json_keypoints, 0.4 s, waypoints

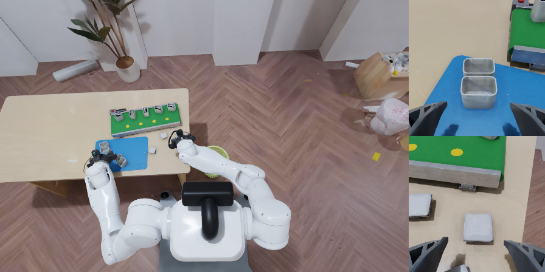R 500 147 63, 66 25 -71, 36 -93 1, 58. L 395 560 78, 71 31 -64, 40 -92 0, 64. Camera -83 3 1227, 46 1 -89, 0 -100 -1
{"right": {"points": [420.4, 117.1, 147.6, 486.0, 183.5, 62.8, 513.9, 111.0, 63.3]}, "left": {"points": [309.9, 523.5, 154.5, 411.7, 521.8, 78.3, 377.9, 599.0, 78.0]}}

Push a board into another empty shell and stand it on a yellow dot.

{"right": {"points": [446.7, 129.5, 109.5, 513.5, 195.2, 24.9, 540.5, 121.8, 25.4]}, "left": {"points": [347.7, 541.8, 111.9, 449.1, 538.6, 34.9, 415.5, 617.1, 34.7]}}
